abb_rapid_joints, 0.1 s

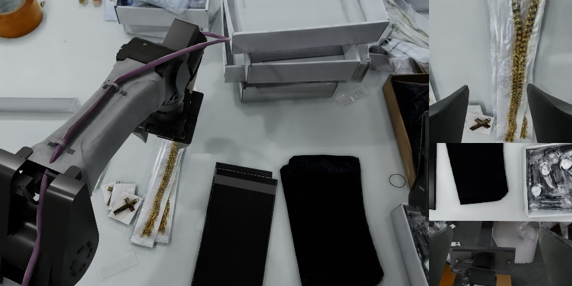R joints -10 86 111 -88 -5 -10, 274 -270 304, 45 1 -89, 3 -100 1, 87. L joints -18 134 119 -63 -11 -8, 453 108 60, 24 12 -96, -14 -98 -15, 59. Camera 108 -15 703, 47 3 -88, 7 -100 0
T_ROB_R: MoveAbsJ [-10.2,86.0,110.6,-88.2,-4.9,-10.5], vmax, fine, tool0;
T_ROB_R: g_MoveTo 87.0;
T_ROB_L: MoveAbsJ [-18.4,133.9,118.5,-63.2,-10.7,-8.3], vmax, fine, tool0;
T_ROB_L: g_MoveTo 58.9;

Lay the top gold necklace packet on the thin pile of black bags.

T_ROB_L: MoveAbsJ [-19.2,136.9,122.8,-64.4,-11.5,-9.0], vmax, fine, tool0;
T_ROB_L: g_MoveTo 58.1;
